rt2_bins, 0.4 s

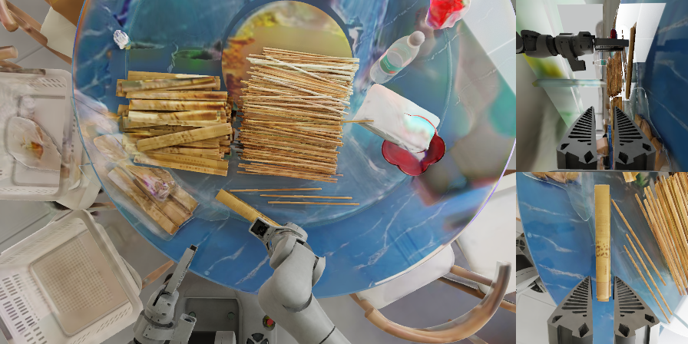R 546 -251 77, 0 0 -100, 84 -55 0, 50. L 511 -11 149, 90 -43 0, 0 0 -100, 46. Camera 667 -175 1007, 6 -1 -100, 1 -100 1

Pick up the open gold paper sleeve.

0 128 128 115 128 128 129 159 128 128 128 128 128 128 158
